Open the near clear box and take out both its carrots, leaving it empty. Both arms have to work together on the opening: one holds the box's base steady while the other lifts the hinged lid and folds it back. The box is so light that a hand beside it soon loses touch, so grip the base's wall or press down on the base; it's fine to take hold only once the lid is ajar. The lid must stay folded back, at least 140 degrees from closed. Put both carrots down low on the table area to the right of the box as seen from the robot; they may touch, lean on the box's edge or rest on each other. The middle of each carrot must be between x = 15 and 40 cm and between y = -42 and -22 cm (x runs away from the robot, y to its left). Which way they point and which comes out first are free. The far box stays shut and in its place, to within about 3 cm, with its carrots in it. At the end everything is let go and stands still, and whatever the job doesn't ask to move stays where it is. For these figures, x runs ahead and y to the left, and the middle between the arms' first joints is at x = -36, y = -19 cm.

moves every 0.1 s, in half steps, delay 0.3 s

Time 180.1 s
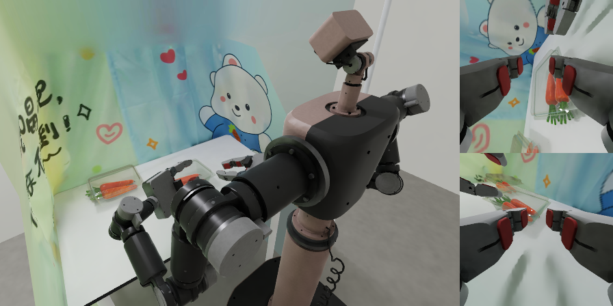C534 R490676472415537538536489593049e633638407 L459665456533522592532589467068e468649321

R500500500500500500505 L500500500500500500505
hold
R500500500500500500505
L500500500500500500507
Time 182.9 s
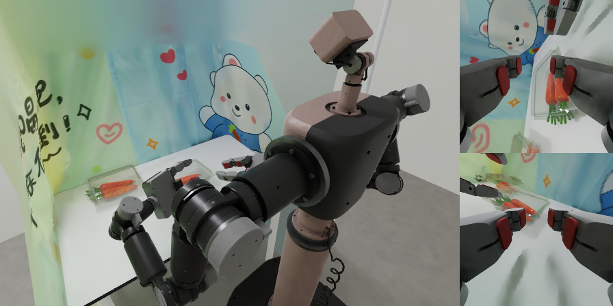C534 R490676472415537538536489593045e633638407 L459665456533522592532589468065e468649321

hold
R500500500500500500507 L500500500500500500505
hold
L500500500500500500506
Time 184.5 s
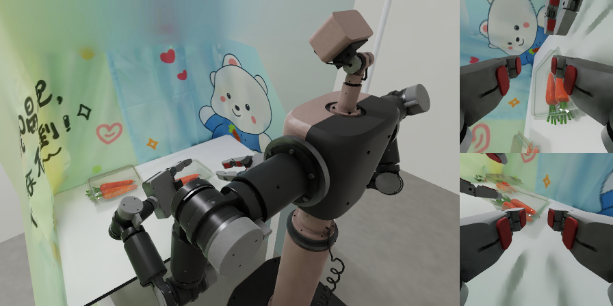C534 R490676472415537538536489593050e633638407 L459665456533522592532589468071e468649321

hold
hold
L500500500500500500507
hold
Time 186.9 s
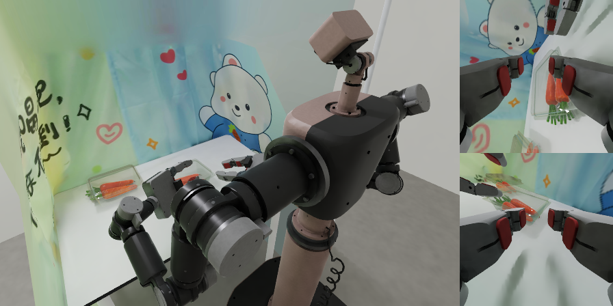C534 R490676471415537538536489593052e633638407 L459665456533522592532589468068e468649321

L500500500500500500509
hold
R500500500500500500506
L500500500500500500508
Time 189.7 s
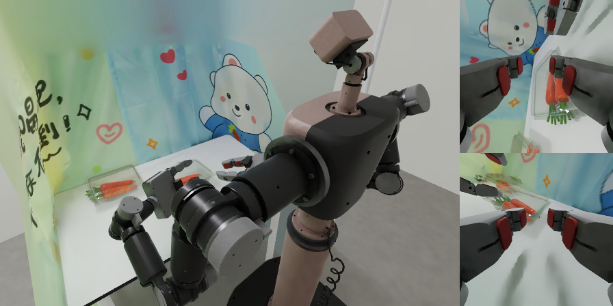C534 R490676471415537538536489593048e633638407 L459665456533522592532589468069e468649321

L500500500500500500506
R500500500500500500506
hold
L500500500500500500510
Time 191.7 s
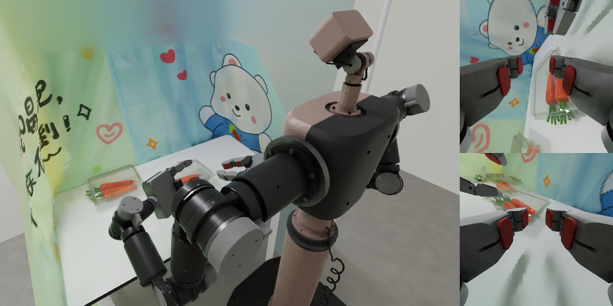C534 R490676471415537538536489593048e633638407 L459665456533522592532589468069e468649321

R500500500500500500506 L500500500500500500507
L509504496499500504460
R500500500500500500505 L518510488496502509460
L526518481495502512483
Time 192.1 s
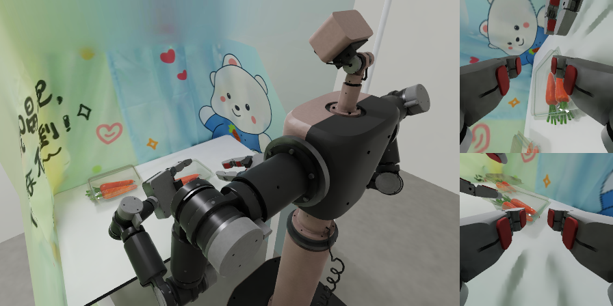C534 R490676471415537538536489593045e633638407 L459665456533522592532589467072e469650320

L530522480494500516470
R500500500500500500507 L534534479493500520500
L534544479493502522500
L525550486494500520500
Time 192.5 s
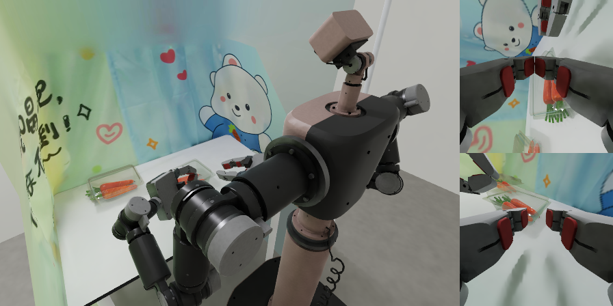C534 R490676471415537538536489593053e633638407 L464668453532528591523590464000e472651318

R500500500500500500507 L517550492496500517500
L508544500495500514500
L499536506497500511500
L494522510499500506500
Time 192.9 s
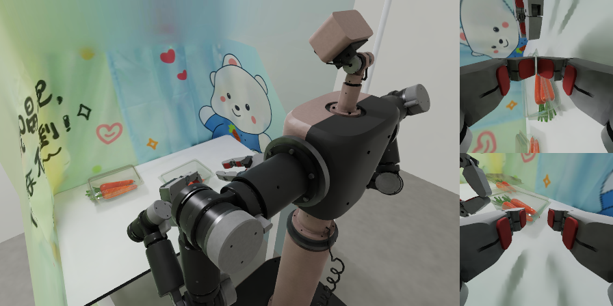C534 R490676471415537538536489593046e633638407 L469679449527537589509591460000e479653315

L492514508
R500500500500500500508 L495506505
Le508502506
hold
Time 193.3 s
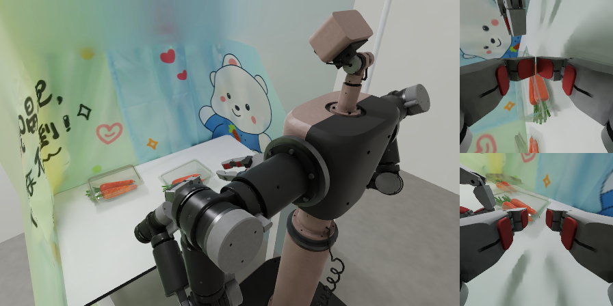C534 R490676471415537538536489593053e633638407 L468684451525540588504591458000e482654315

R500500500500500500506
hold
hold
hold
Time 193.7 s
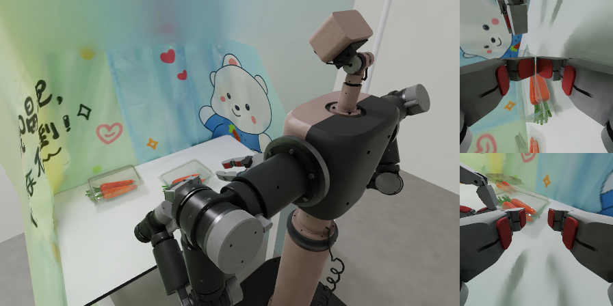C534 R490676471415537538536489593046e633638407 L468684452525539589505591459000e482654316

hold
R500500500500500500507
hold
hold
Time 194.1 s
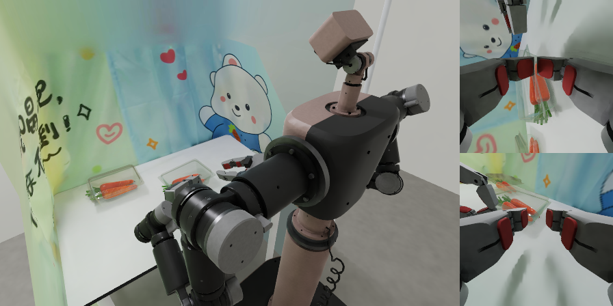C534 R490676471415537538536489593049e633638407 L468684452525539589504591459000e482654316

R500500500500500500507
hold
hold
hold
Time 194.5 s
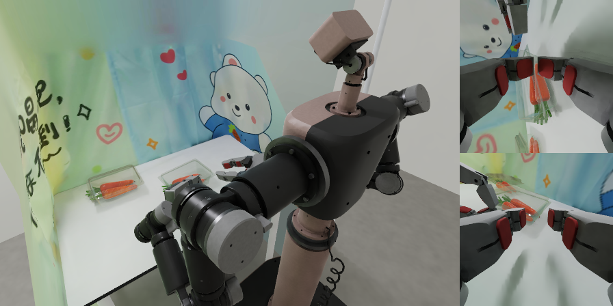C534 R490676471415537538536489593045e633638407 L468684452525539589504591459000e482654316

hold
R500500500500500500507
hold
hold
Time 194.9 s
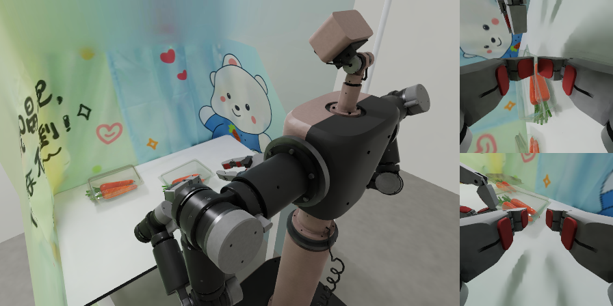C534 R490676471415537538536489593053e633638407 L468684452525539589504591459000e482654316

R500500500500500500507
hold
hold
R500500500500500500505
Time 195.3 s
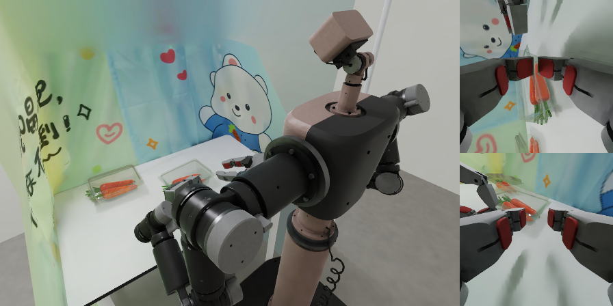C534 R490676471415537538536489593049e633638407 L468684452525539589504591459000e482654316

hold
R500500500500500500506
hold
hold
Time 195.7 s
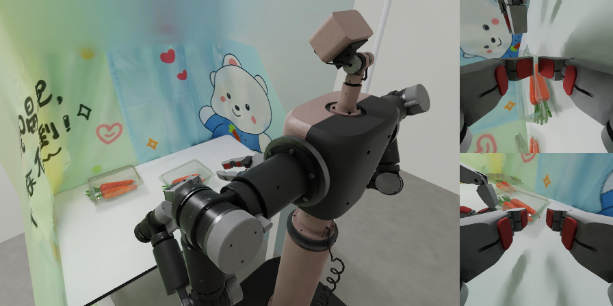C534 R490676471415537538536489593054e633638407 L468684452525539589504591459000e482654316

R500500500500500500508
hold
hold
R500500500500500500507
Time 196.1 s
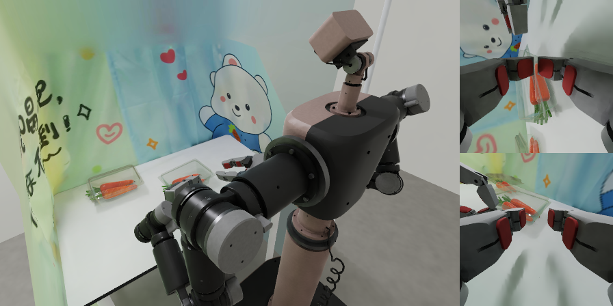C534 R490676471415537538536489593048e633638407 L468684452525539589504591459000e482654316

hold
hold
hold
hold
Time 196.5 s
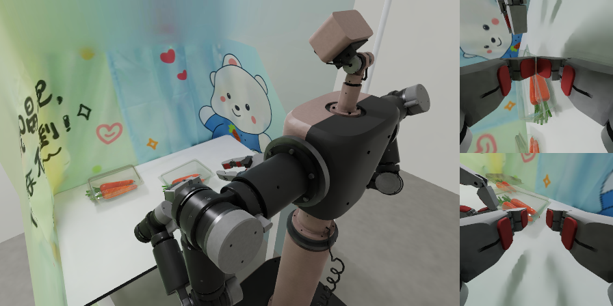C534 R490676471415537538536489593052e633638407 L468684452525539589504591459000e482654316

R500500500500500500506
hold
hold
R500500500500500500508
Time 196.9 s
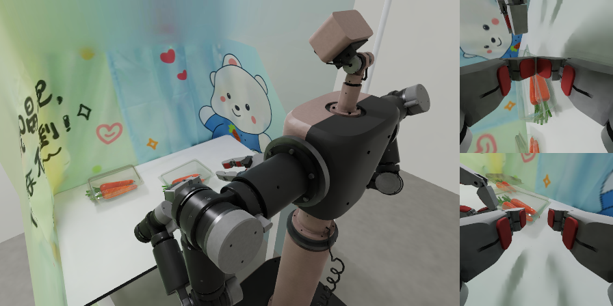C534 R490676471415537538536489593051e633638407 L468684452525539589504591459000e482654316

hold
hold
R500500500500500500507
hold
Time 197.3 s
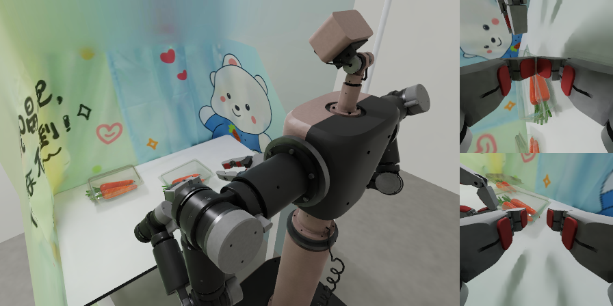C534 R490676471415537538536489593047e633638407 L468684452525539589504591459000e482654316

hold
hold
hold
R500500500500500500506
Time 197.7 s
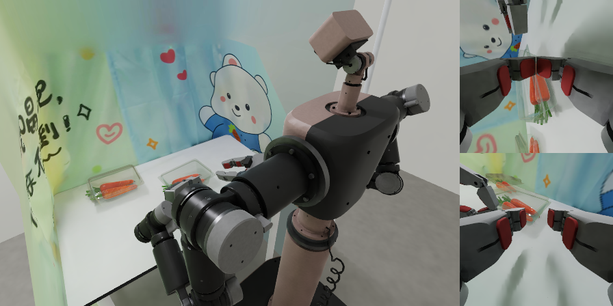C534 R490676471415537538536489593053e633638407 L468684452525539589504591459000e482654316

hold
hold
R500500500500500500508
hold
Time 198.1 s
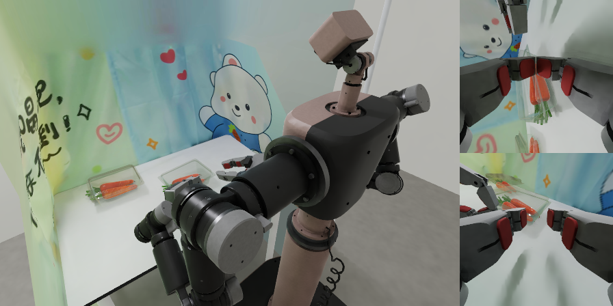C534 R490676471415537538536489593047e633638407 L468684452525539589504591459000e482654316

hold
R500500500500500500505
hold
R500500500500500500507
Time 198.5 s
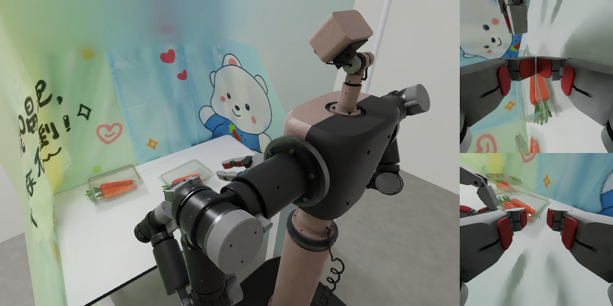C534 R490676471415537538536489593053e633638407 L468684452525539589504591459000e482654316

hold
hold
R500500500500500500508
hold
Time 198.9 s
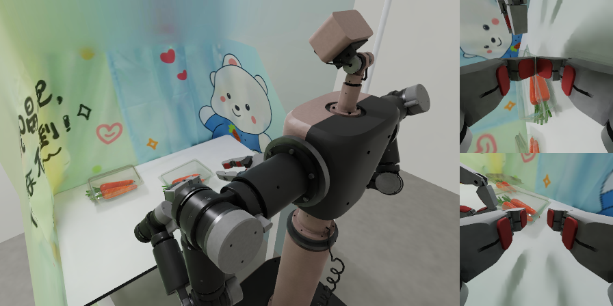C534 R490676471415537538536489593045e633638407 L468684452525539589504591459000e482654316

hold
hold
hold
R500500500500500500507
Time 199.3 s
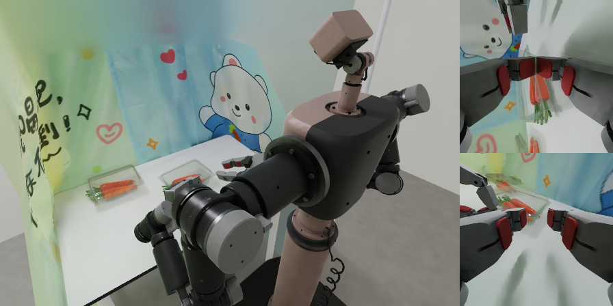C534 R490676471415537538536489593053e633638407 L468684452525539589505591459000e482654316

hold
hold
R500502500500500500508
hold
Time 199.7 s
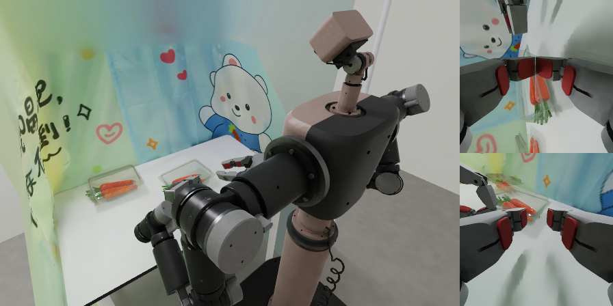C534 R490676471415537538536489593047e633638407 L468684452525539589505591459000e482654316

hold
hold
hold
R500500500500500500507
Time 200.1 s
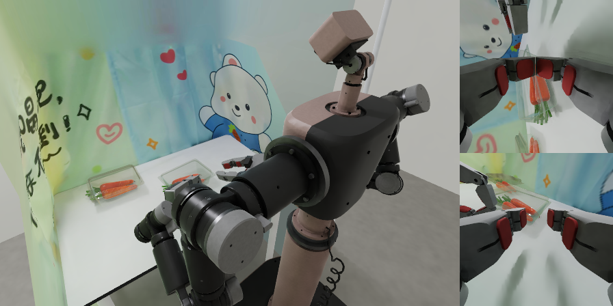C534 R490676471415537538536489593051e633638407 L468684452525539589505591459000e482654316

hold
hold
R500500500500500500507
hold
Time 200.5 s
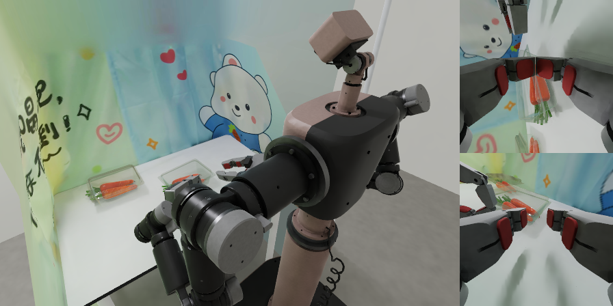C534 R490676471415537538536489593047e633638407 L468684452525539589505591459000e482654316

hold
hold
hold
R500500500500500500509
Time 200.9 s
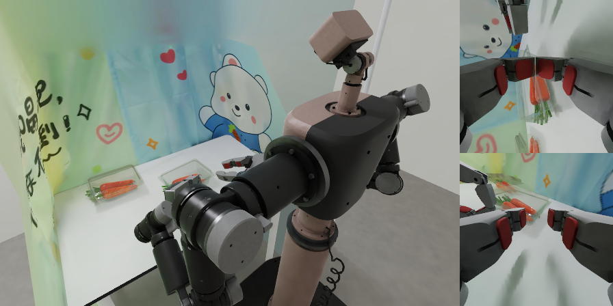C534 R490676471415537538536489593052e633638407 L468684452525539589505591459000e482654316

hold
hold
R500500500500500500505
hold
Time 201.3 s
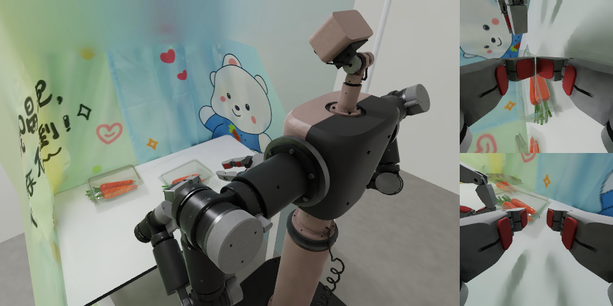C534 R490676471415537538536489593049e633638407 L468684452525539589505591459000e482654316

R500500500500500500505
hold
hold
R500500500500500500508
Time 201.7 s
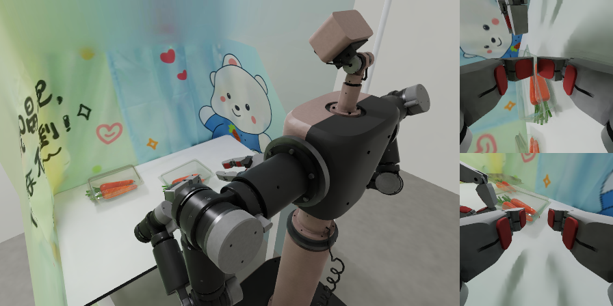C534 R490676471415537538536489593052e633638407 L468684452525539589505591459000e482654316

hold
hold
R500500500500500500507
hold
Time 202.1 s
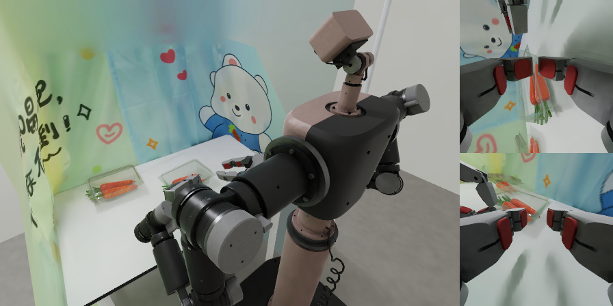C534 R490676471415537538536489593048e633638407 L468684452525539589505591459000e482654316

hold
hold
hold
R500500500500500500507
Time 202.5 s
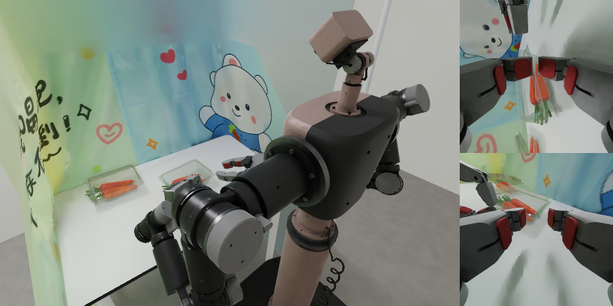C534 R490676471415537538536489593053e633638407 L468684452525539589505591459000e482654316

hold
hold
R500500500500500500507
hold
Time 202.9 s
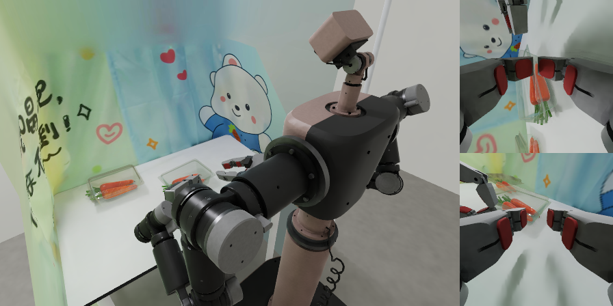C534 R490676471415537538536489593046e633638407 L468684452525539589505591459000e482654316

hold
hold
hold
R500500500500500500506
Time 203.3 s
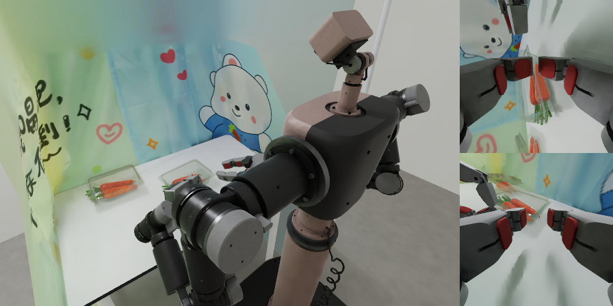C534 R490676471415537538536489593052e633638407 L468684452525539589505591459000e482654316

hold
hold
R500500500500500500508
hold
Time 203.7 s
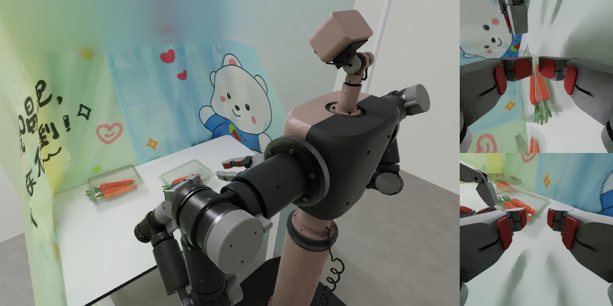C534 R490676471415537538536489593048e633638407 L468684452525539589505591459000e482654316

hold
R500500500500500500506
hold
hold
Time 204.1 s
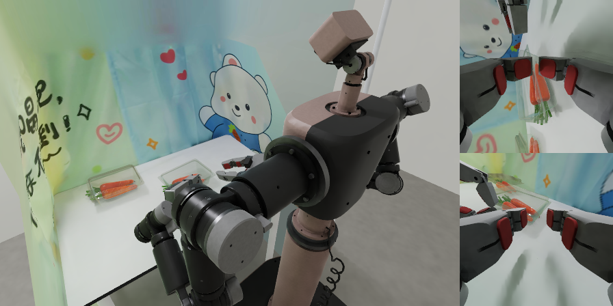C534 R490676471415537538536489593053e633638407 L468684452525539589505591459000e482654316

hold
hold
R500500500500500500507
hold
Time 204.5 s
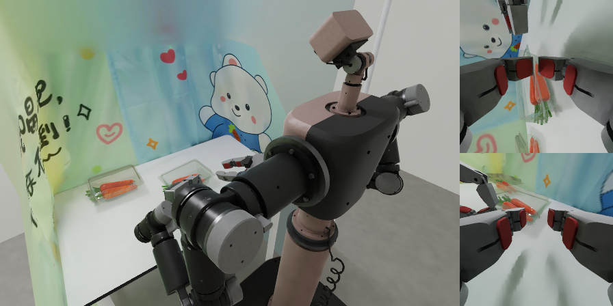C534 R490676471415537538536489593044e633638407 L468684452525539589505591459000e482654316

hold
R500500500500500500507
hold
hold
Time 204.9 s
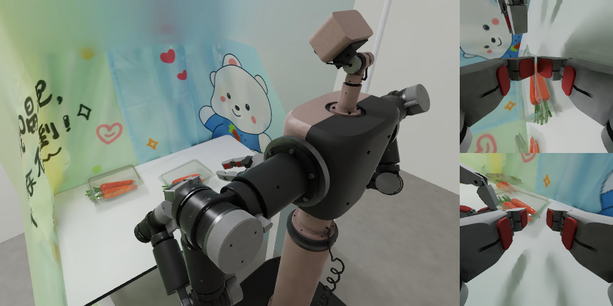C534 R490676471415537538536489593053e633638407 L468684452525539589505591459000e482654316

hold
hold
R500500500500500500506
hold
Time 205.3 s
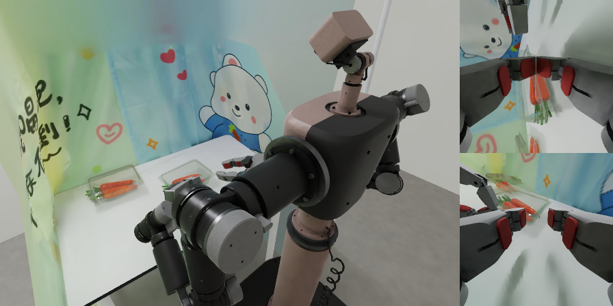C534 R490676471415537538536489593045e633638407 L468684452525539589505591459000e482654316

hold
R500500500500500500509
hold
hold
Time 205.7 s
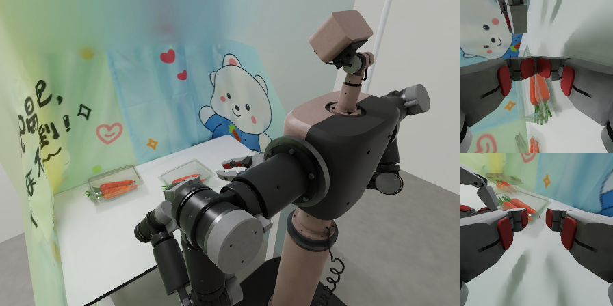C534 R490676471415537538536489593049e633638407 L468684452525539589505591459000e482654316

R500500500500500500506
hold
hold
hold
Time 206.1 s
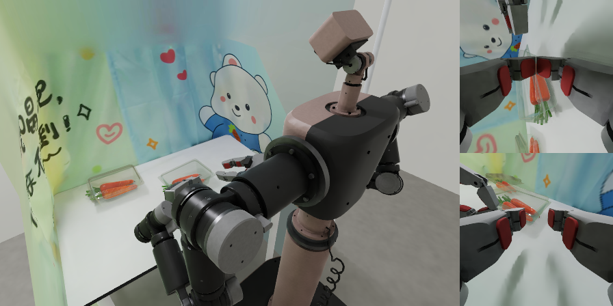C534 R490676471415537538536489593047e633638407 L468684452525539589505591459000e482654316

hold
R500500500500500500505
hold
hold
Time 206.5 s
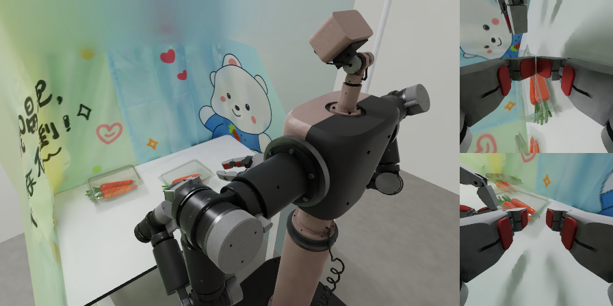C534 R490676471415537538536489593053e633638407 L468684452525539589505591459000e482654316

R500500500500500500509
hold
hold
hold
